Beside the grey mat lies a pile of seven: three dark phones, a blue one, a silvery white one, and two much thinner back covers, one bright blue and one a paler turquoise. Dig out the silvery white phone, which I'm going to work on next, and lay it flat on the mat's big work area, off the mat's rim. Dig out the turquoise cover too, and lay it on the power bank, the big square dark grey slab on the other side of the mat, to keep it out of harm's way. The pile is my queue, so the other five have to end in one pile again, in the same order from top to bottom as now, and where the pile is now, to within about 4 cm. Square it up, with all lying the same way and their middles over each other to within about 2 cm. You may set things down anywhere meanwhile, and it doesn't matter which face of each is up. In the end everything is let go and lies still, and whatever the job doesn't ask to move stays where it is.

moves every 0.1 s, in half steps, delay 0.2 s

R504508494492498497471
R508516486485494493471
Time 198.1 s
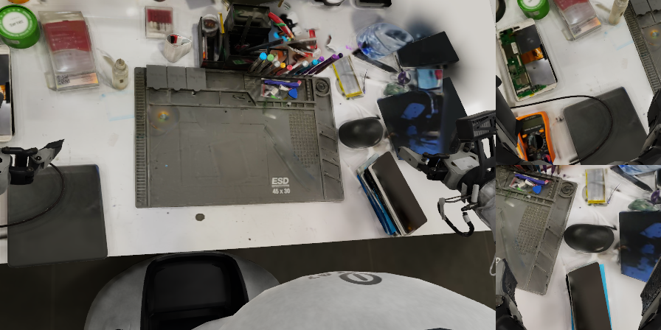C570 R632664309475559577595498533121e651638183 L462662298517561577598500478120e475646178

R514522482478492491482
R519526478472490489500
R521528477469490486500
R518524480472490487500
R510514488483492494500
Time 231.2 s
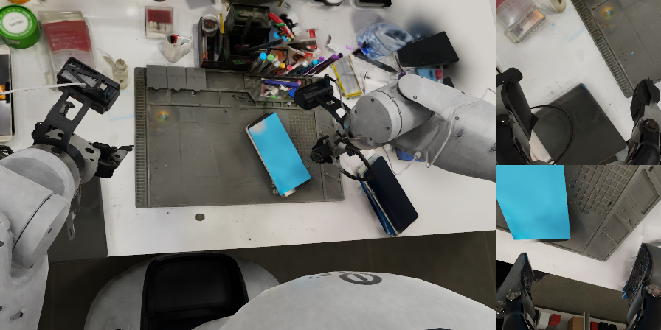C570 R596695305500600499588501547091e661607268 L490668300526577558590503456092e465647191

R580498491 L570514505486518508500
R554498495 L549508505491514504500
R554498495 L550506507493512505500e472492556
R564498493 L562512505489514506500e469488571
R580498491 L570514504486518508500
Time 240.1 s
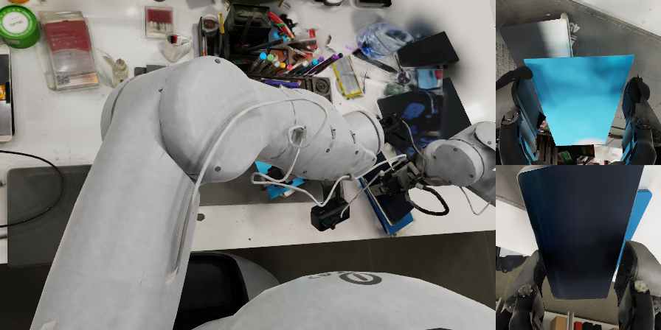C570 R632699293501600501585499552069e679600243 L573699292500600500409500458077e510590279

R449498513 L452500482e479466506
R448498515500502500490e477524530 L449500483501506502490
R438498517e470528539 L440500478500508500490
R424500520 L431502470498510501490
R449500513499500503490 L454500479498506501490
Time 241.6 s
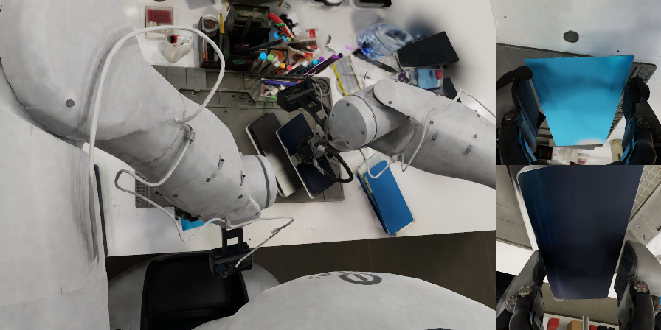C570 R586699306500600501587499549069e653612272 L531700274500600500403500477077e483574281

R449524511498502501490e449508528 L427504472498508501490
R469514508 L454502479e461498493
R486520503 L452506482500502500490e460502491
R496534500 L441510480500504500490
R496538495 L435512475499504503490
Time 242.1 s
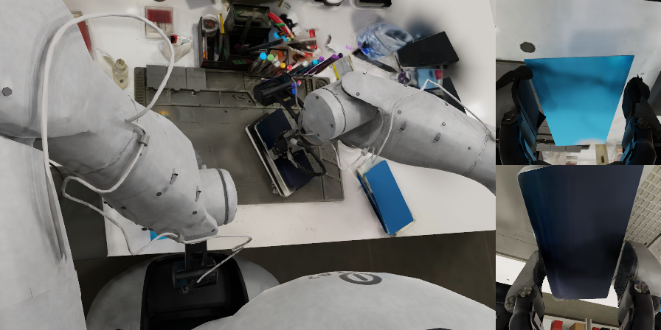C570 R578703309500600502588499548069e645615276 L519701270501600501401501483077e475572279

R498522494 L437514479
R499508498 L433520481e454508485
L440518484e458508486
L442520481
L438522483
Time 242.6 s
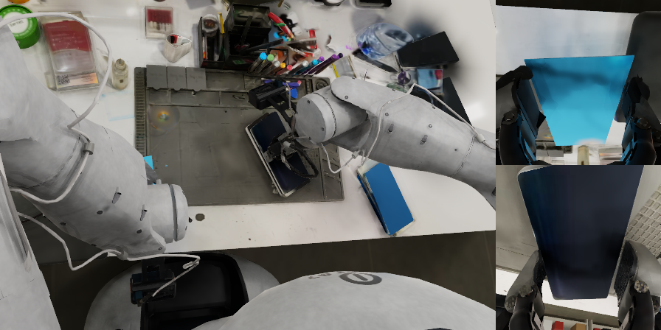C570 R578708309500600501588499548069e643617276 L504704266500600501401500486077e467572277

L446520486
R499500498498500501524 L452514491
R499500498498500501524 L455508494
R499500498500500500518 L466504496
L472504500
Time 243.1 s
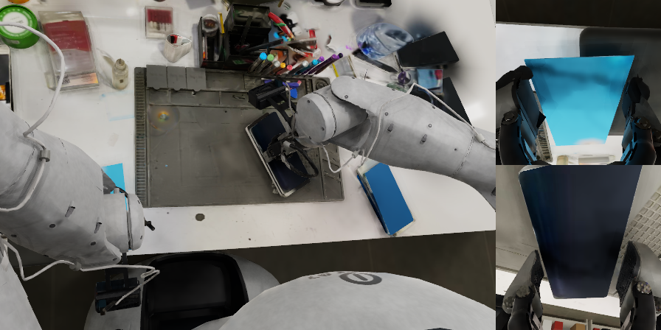C570 R578708309500600501588500548081e643617276 L491709262500600500401500486077e460573274

L475502501
L474502499
L478502500e483498489
Re498490505 L483502500e484498491
Re498490505 L485502499
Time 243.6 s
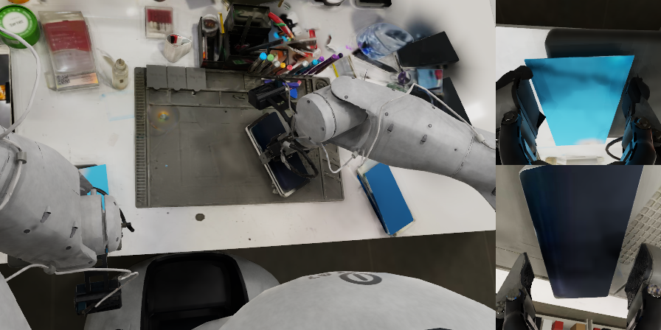C570 R577708309500600501588500548091e643617276 L485710262500600500401500486077e457573272

R501496502 L487504501
L489506500
L489506500
L490504497
L495502498499498498514
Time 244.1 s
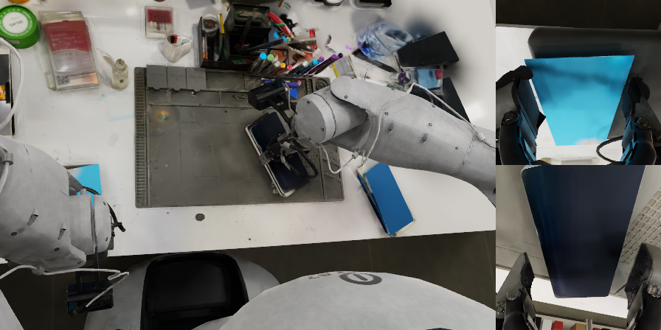C570 R577708309500600501588500548091e643616277 L482710262500600500401500486077e456573271

L497502499499498498513
L497502499500500500510
hold
hold
hold
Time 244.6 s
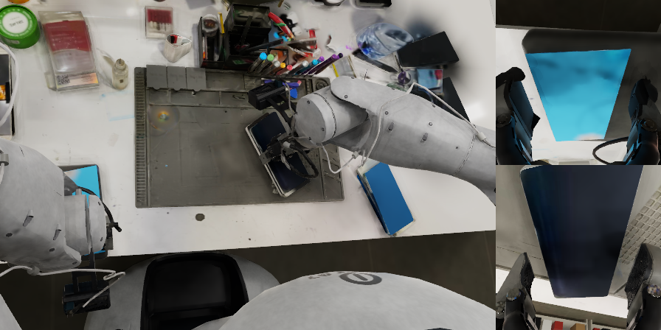C570 R577708309500600501588500548091e643615277 L481711262500600500401500485089e455572271

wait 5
R504474500 L500474500
R508448499 L500448500
R533448498 L500432504
R555462494 L500428504
R567472490 L499428503
R567484490 L497444503
R570494488 L497458503
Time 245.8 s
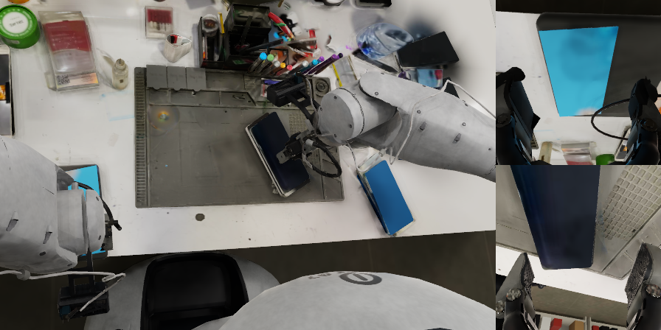C570 R585699307500600501588500548091e651610274 L481697261500600500401500486089e454560267

R575498489 L499464503
R549498494 L499476503
R550498496 L499490503
R562498494
R578498492
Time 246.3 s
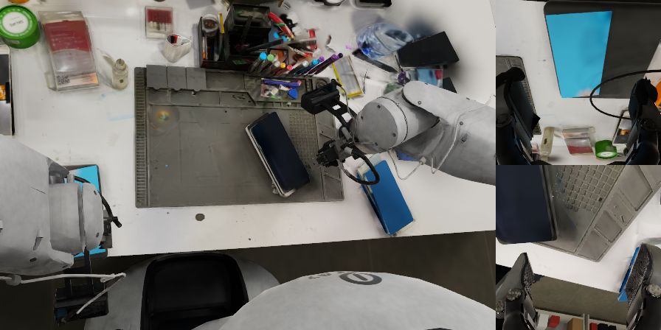C570 R601697304499600500588501548091e664606265 L481688262500600500401500486089e453551262

R547498495
R547498495
R561498492
R580498491
R550498496
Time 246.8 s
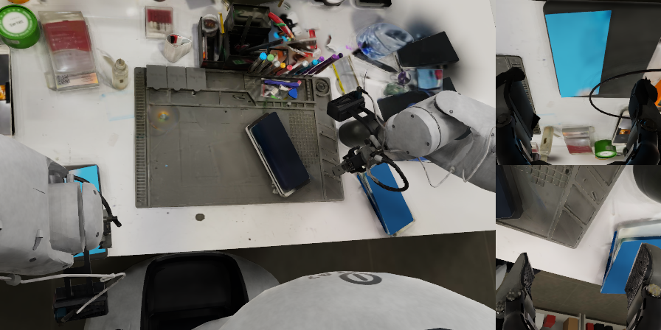C570 R614697302499600500588501548091e671603257 L481688262500600500401500485089e453551261

R545498496
R551498494
R557500493
R545498496
R535498497
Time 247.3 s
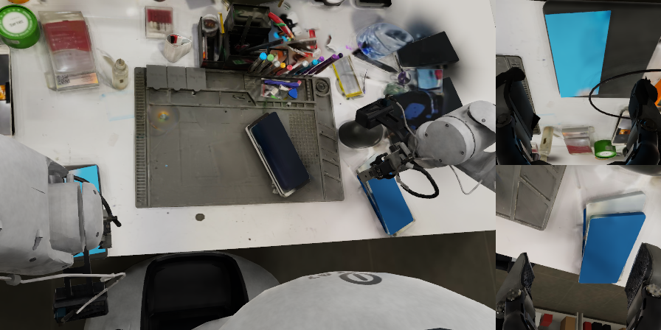C570 R628696300499600500588501548091e677600248 L481688262500600500401500485089e453551261

R530500499
R525500499
R523500500
R520500501
R516500503
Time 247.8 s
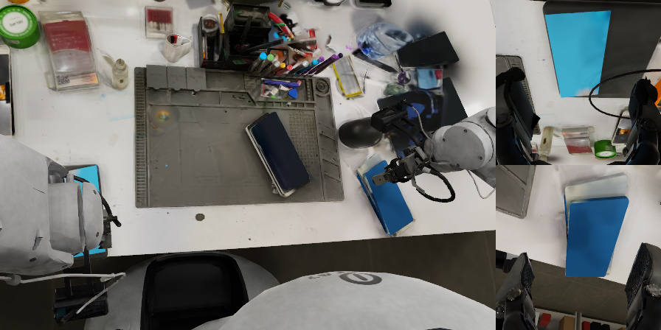C570 R636696298499600500588501548091e679598243 L481688262500600500401500485089e453551261

R516500503
R516500503
R517500500
R513500501
R510500503
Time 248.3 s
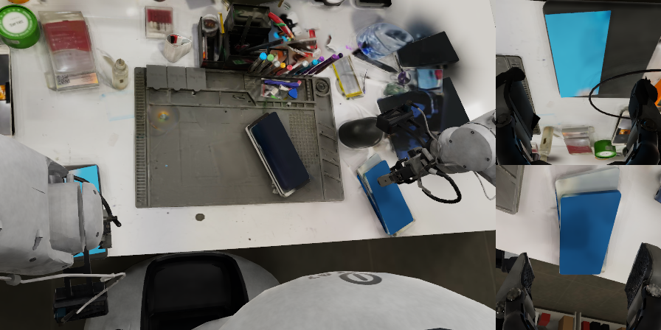C570 R638696298499600500588501548091e680598241 L481688262500600500401500485089e453551261

R506500504
R505500502
R505500502
R503500503
hold
hold
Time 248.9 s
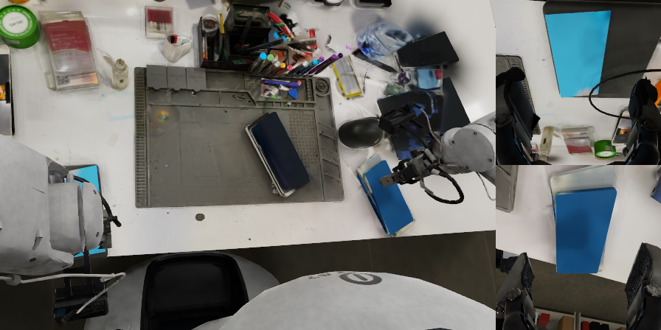C570 R639696298500600501588500548091e680598240 L481688262500600500401500485089e453551261

R510520481499506498500
R516538462497512499500
R513532461496508500500
R508530471498506501500
R506534476501506502500
R508538471498506501500
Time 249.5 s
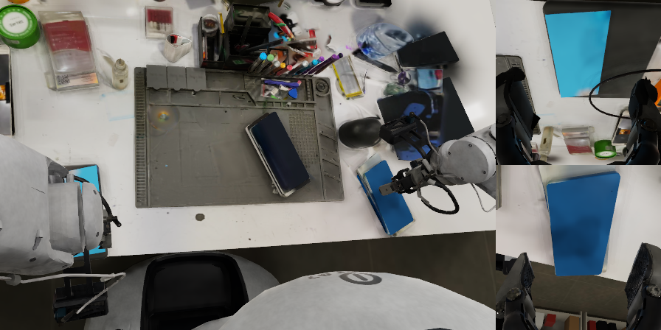C570 R642701294500600501591499542091e681598239 L481688262500600500401500485089e453551261

R508530476497506499500
R503518484
R498516490
R498518494
R499518492
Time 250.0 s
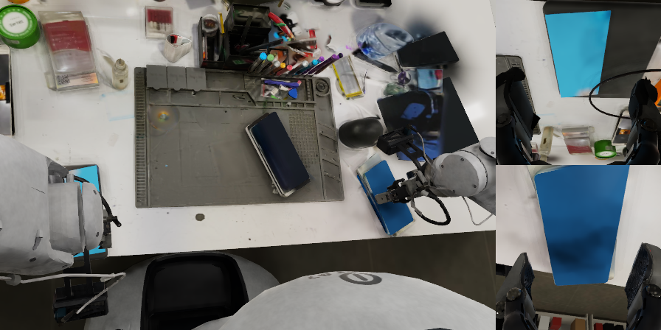C570 R643708290501600501592499539091e681599238 L481688262500600500401500485089e453551261

R500516494
R498514494
R497512493
R497512493
R498514494
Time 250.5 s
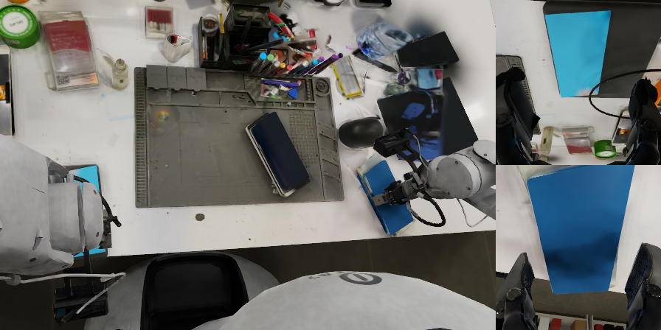C570 R644711289501600501592499539091e680600239 L481688262500600500401500485089e453551261

R496510495498500501461
R496504495498500501461
R496502495498500501474
R496502495498500501485
R496502495498500501484
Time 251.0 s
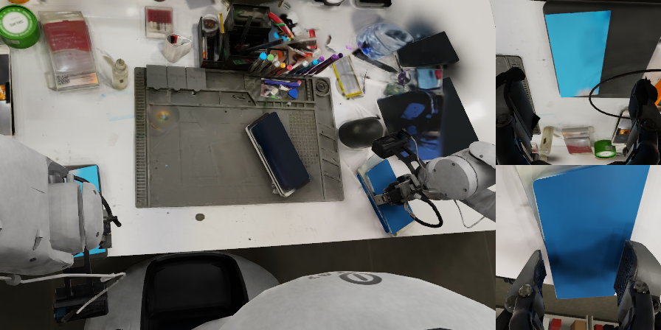C570 R644712289501600501592499539068e680600239 L481688262500600500401500485089e453551261

R496502495498500501484
R498502494
R498502494
R498502494
R499502496
R499502496
R499502496
R499502496
R499502496
R497476497
R495450498
R473424514
R452412525
R432440530503496503490
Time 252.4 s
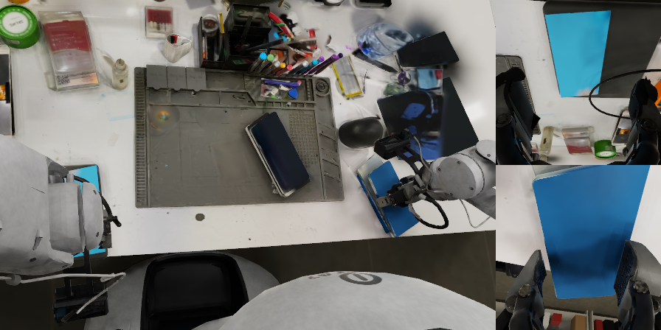C570 R642707287501600498592500539068e681599238 L481688262500600500401500485089e453551261

R429470533503496503490
R427486528
R429490527503496501490
R427494528
R429494527502496499490e469530548
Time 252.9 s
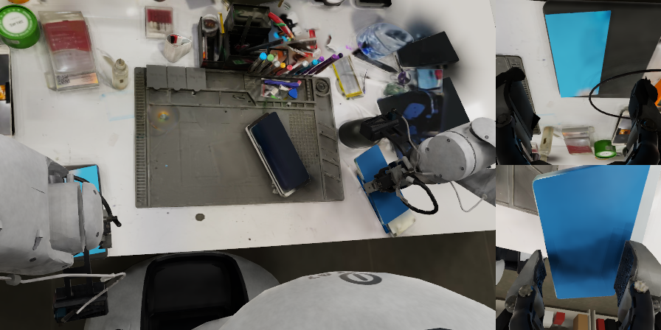C570 R626697293500600499591500541068e678600246 L481688262500600500401500485089e453551261

R429494527e465530548
R429500527503496501490
R429500527
R429498527501496502490
R428496525
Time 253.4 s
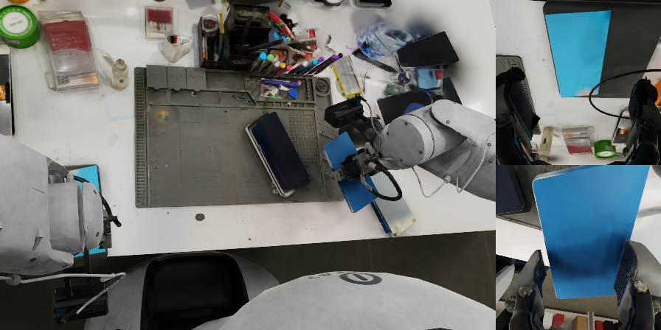C570 R608696298500600500590500543068e669606258 L481688262500600500401500485089e453551261

R429496527502498499490
R429496527
R427496528503496501490
R431496528
R458494518
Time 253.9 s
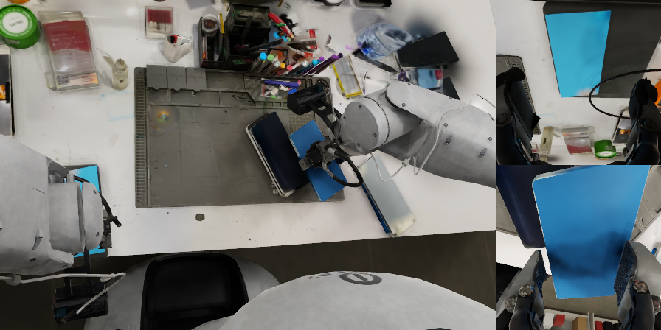C570 R589697304500600499589500546068e656610270 L481688262500600500401500485089e453551261

R470506516
R470516516500500500490e467500521
R466520513e465500520
R477514513
R487506511
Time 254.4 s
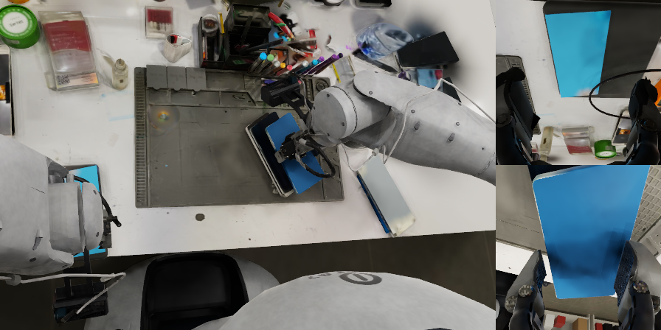C570 R580699307500600499588501547068e648612276 L481688262500600500401500485089e453551261

R493510505
R499514503
R499514503
R500512504
R498510505
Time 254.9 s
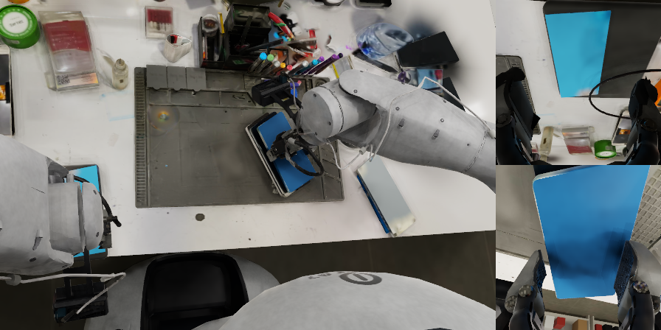C570 R577703308500600499588500547068e644613277 L481688262500600500401500485089e453551261

R499510503
R499510503
R500508504
R500504506502498499524
R500500506502498499524
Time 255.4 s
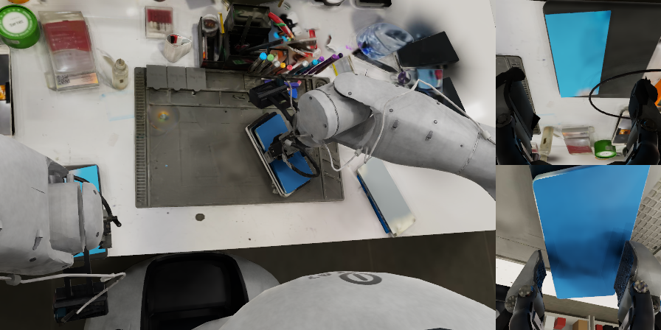C570 R577705308500600499588501547068e643615277 L481688262500600500401500485089e453551261

R500498506502500499519
R500498506
R500498506
R502498506
R501498504
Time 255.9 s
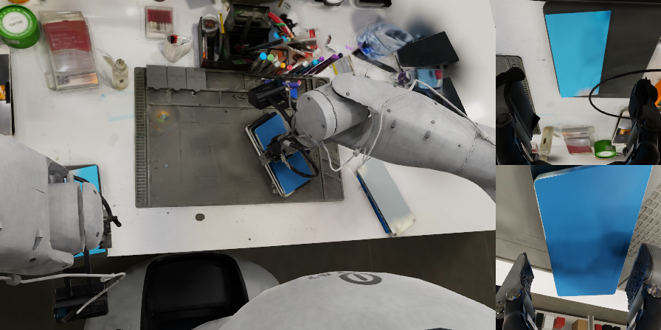C570 R577706308500600499588500547092e643615277 L481688262500600500401500485089e453551261

R501498504
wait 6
R504474499
R508446499
R533450496
R557470491
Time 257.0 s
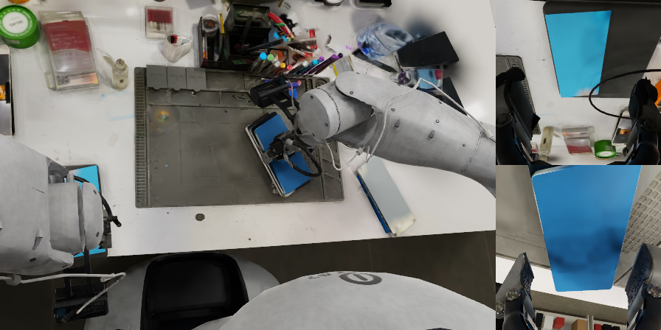C570 R578701308501600500588500547092e646613276 L481688262500600500401500485089e453551261

R567482485
R567492485
R571500484
R575504484
R546502491
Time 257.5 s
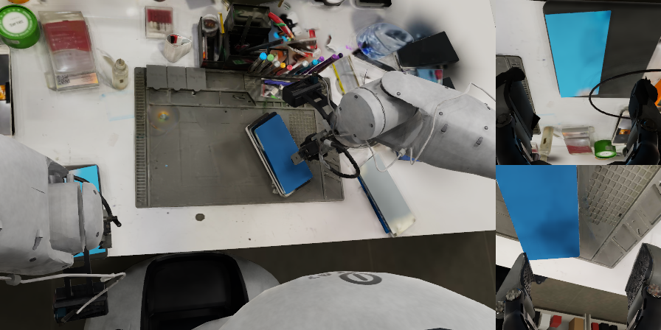C570 R594696306500600500588500547092e657607270 L481688262500600500401500485089e453551261

R546502491
R558502489
R576504486
R546502491
R546502491
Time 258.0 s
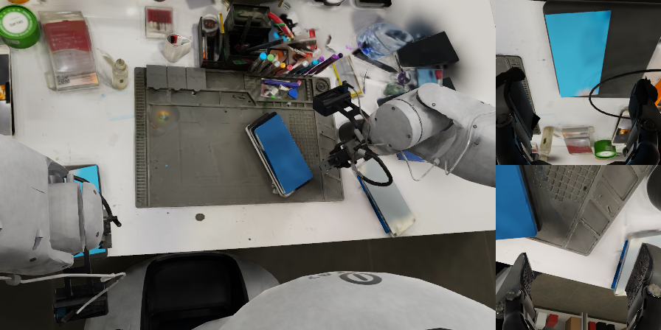C570 R607697304500600500588500548092e666605262 L481688262500600500401500485089e453551261

R558502489
R576504486
R545504489
R543504490
R548502491
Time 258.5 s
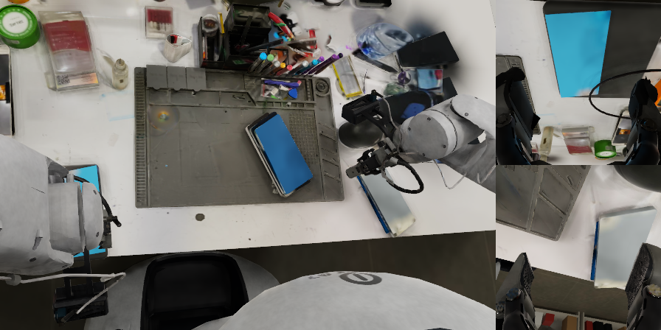C570 R622697301500600500588500547092e674602253 L481688262500600500401500485089e453551261

R556504490
R542502493
R531502492
R526502495
R522502496
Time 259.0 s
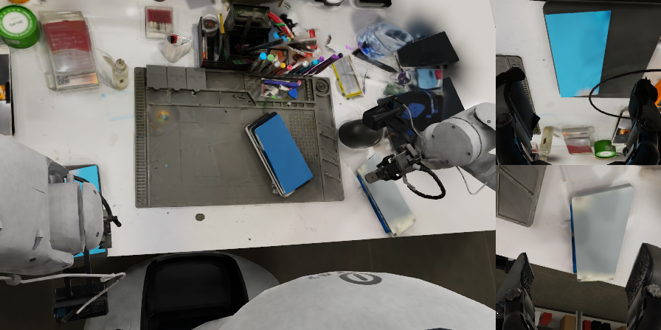C570 R632697299500600500588500547092e678600246 L481688262500600500401500485089e453551261

R520502497
R516502496
R514502497
R512502498
R512502498
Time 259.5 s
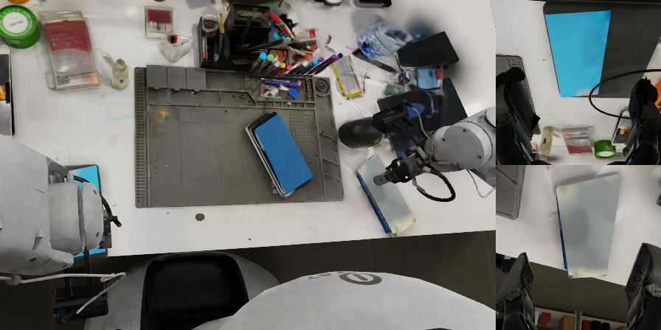C570 R637698299500600500588500547092e679599243 L481688262500600500401500485089e453551261

R512502498
R510502498
R506502498
hold
hold
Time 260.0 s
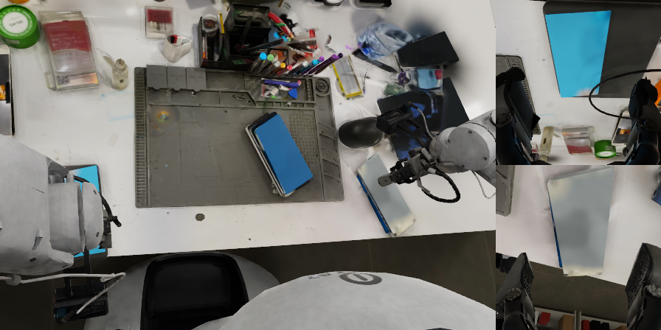C570 R639698298500600500588500547092e680598242 L481688262500600500401500485089e453551261

hold
R508522482501498502500
R517542466
R514534465
R509532473497498499500
R506534481
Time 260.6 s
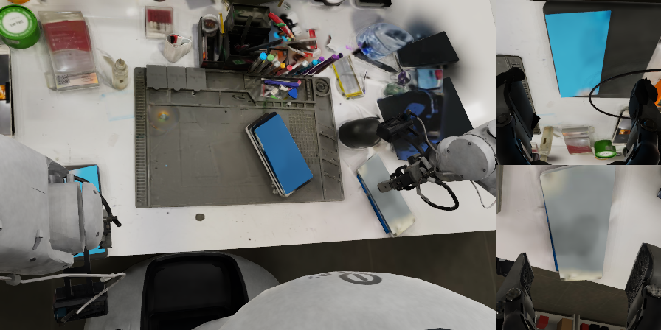C570 R642702295500600501588500548092e680598240 L481688262500600500401500485089e453551261

R508538476
R506530483
R502518489
R500516494
R499518496
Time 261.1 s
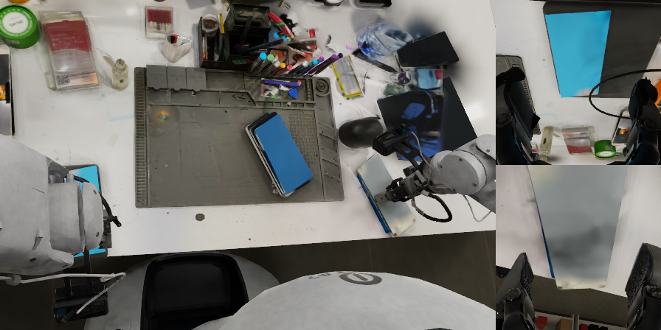C570 R644709291500600500588500548092e680600239 L481688262500600500401500485089e453551261

R500518494
R498516494
R499514496
R499514496
R499514496
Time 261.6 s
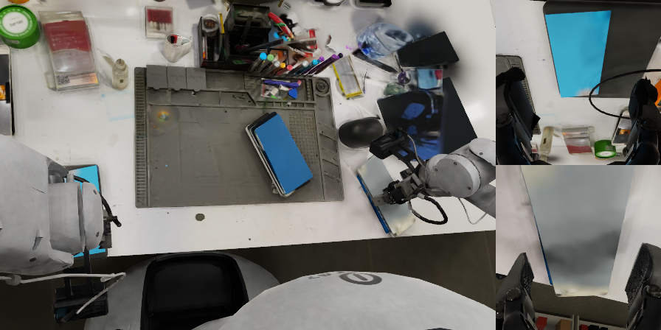C570 R644713290500600500587500548092e680601240 L481688262500600500401500485089e453551261

R499512496
R499508496500498500460
R497504497500498500460
R497502497498498501473
R497502497498500501484
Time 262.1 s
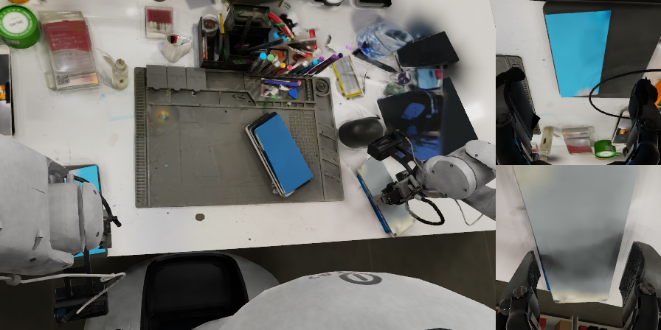C570 R644715290500600501587500549074e679601241 L481688262500600500401500485089e453551261

R497502497500500500484
R497502497500500500484
R499502496
R499502496
R499502496
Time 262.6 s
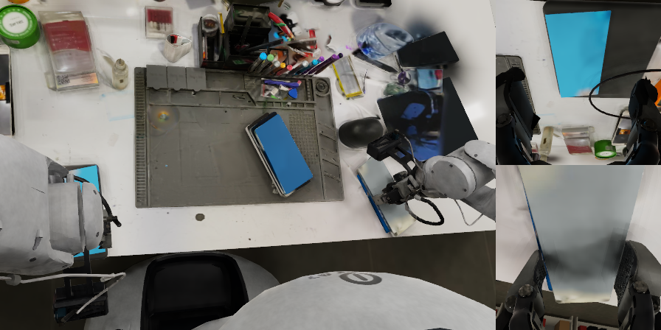C570 R644715290500600501587500549069e680601241 L481688262500600500401500485089e453551261

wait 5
R497476497
R497448497
R476420509502498499490
R453408516503494501490
R432436519503486503490
R430466518503484501490
R425480511503482501490
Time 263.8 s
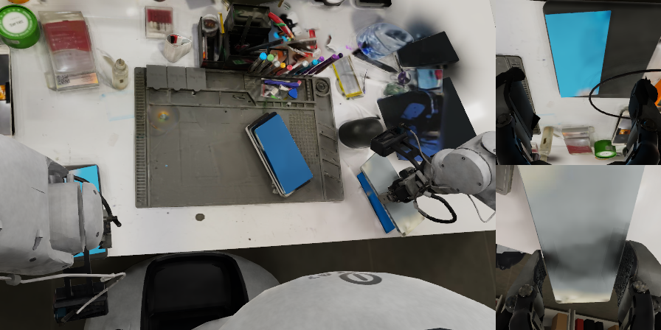C570 R636699290500600499585500553069e680599240 L481688262500600500401500485089e453551261

R425486516503482501490
R424494514502484499490
R425496516502484499490e472530545
R455496511503490501490e483522523
R453498507501492502490
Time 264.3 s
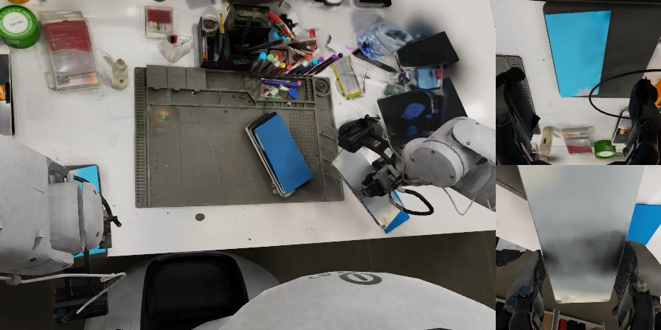C570 R618697292501600500575500566069e675602250 L481688262500600500401500485089e453551261

R440498510500488500490
R424496514501482502490
R456496513503490501490
R456496513502494499490
R442496516502494499490
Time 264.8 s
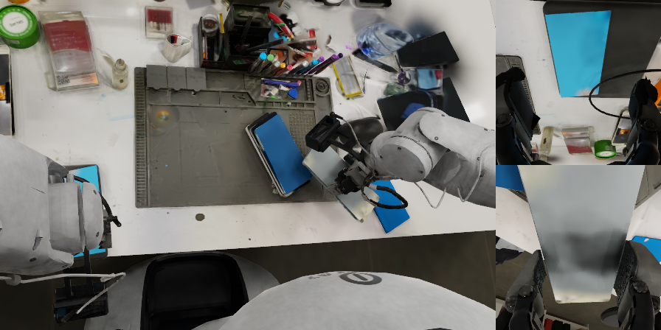C570 R604697293499600499569501573069e668607260 L481688262500600500401500485089e453551261

R424496518503490501490
R456496514502494499490
R456496514502494499490
R442496517502494499490
R424494518503490501490e441496548
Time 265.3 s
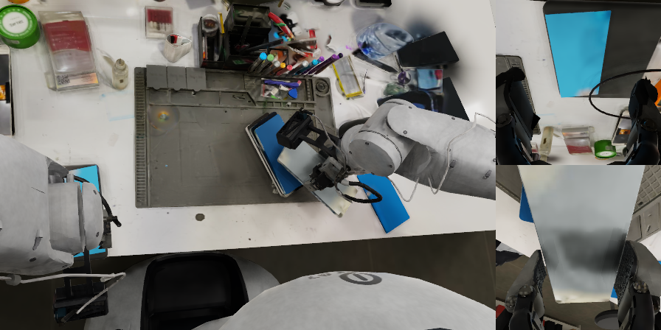C570 R591698296500600499564500576069e659609268 L481688262500600500401500485089e453551261

R454494513503494501490e463486533
R456494513502494499490
R444498515500494500490
R424496514501492502490
R455496511
